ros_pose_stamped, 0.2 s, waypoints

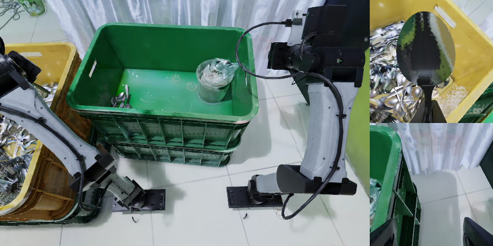R 330 -253 522, 78 -6 -62, -8 -100 0, 59. L 256 463 550, 62 47 -63, 74 -62 27, 5. Camera -120 33 941, 48 0 -87, -3 -100 -2
right_pose: {position: {x: 0.3302, y: -0.2535, z: 0.5215}, orientation: {x: 0.900, y: -0.035, z: 0.434, w: 0.018}}
right_gripper: {position: 0.0591}
left_pose: {position: {x: 0.2556, y: 0.4628, z: 0.5498}, orientation: {x: -0.792, y: -0.431, z: -0.428, w: 0.062}}
left_gripper: {position: 0.0045}

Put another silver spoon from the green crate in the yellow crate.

right_pose: {position: {x: 0.3302, y: -0.2534, z: 0.5218}, orientation: {x: 0.900, y: -0.035, z: 0.435, w: 0.018}}
right_gripper: {position: 0.0599}
left_pose: {position: {x: 0.2647, y: 0.5147, z: 0.5131}, orientation: {x: -0.797, y: -0.455, z: -0.392, w: 0.059}}
left_gripper: {position: 0.0000}
